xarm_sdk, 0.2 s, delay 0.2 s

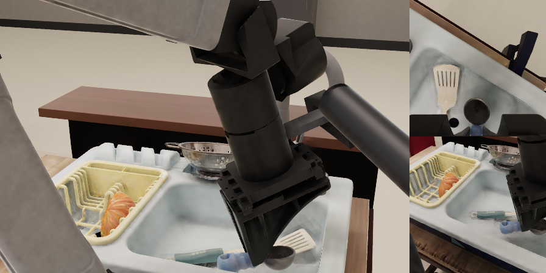R 185 -118 71, 18 -28 -94, -84 -54 0, 16. Camera -282 -220 392, 88 29 -37, 32 -95 0
arm.set_servo_cartesian([184.6, -118.0, 71.3, 179.9, -19.3, -57.2])
arm.set_gripper_position(181)

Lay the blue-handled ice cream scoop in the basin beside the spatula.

arm.set_servo_cartesian([193.0, -128.2, 56.0, 179.9, -21.1, -58.3])
arm.set_gripper_position(0)
